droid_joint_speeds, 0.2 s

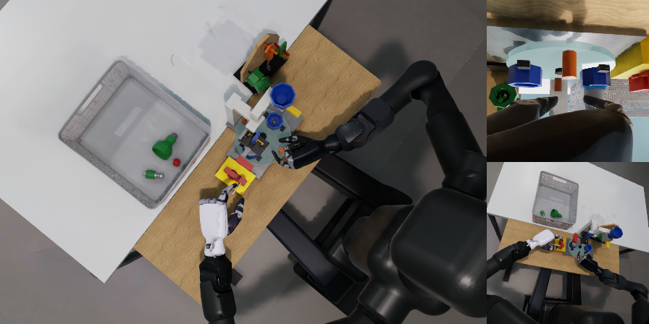R joints -37 -42 66 -31 -112 -4 18, 382 -60 88, 82 10 -57, -12 99 0, 30, tips -31 96 160, -34 144 176, -32 94 110, -52 98 108, -68 101 103. L joints -34 55 -53 -6 -7 -22 13, 392 114 143, -12 -87 -48, 75 -40 53, 39, tips -6 107 160, -6 169 167, 9 105 109, 27 109 111, 48 115 108. Camera 356 140 1351, 6 -8 -99, -81 -59 0

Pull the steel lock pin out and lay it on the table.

[-0.02, -0.02, 0.01, 0.01, 0.01, -0.01, -0.03, 0.41, 0.000, 0.000, 0.000, 0.000, 0.000, 0.000, 0.000, 0.000, 0.000, 0.000, 0.000, 0.000, 0.000, 0.000, 0.000, -0.01, 0.00, 0.12, 0.06, 0.70, -0.17, 0.02, 0.39, 0.000, 0.000, 0.000, 0.000, 0.000, 0.000, 0.000, 0.000, 0.000, 0.000, 0.000, 0.000, 0.000, 0.000, 0.000]
